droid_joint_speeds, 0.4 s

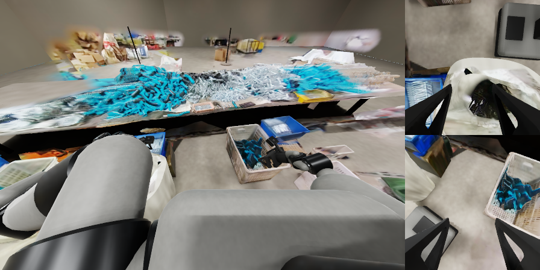R joints 35 54 28 -137 22 47 -38, 426 -288 731, 52 37 -77, 57 -82 0, 77. L joints -4 63 -5 -88 -5 -10 -76, 461 386 714, 4 -41 -91, -100 -9 -1, 67. Torso joints 560. Base. Camera 64 61 1282, 70 0 -72, 0 -100 0

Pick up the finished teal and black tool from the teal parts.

[0.00, 0.00, 0.00, 0.00, 0.00, 0.00, 0.00, 0.15, 0.00, 0.00, 0.00, 0.00, 0.00, 0.00, 0.00, 0.25, 0.000, 0.050, 0.003, 0.000]
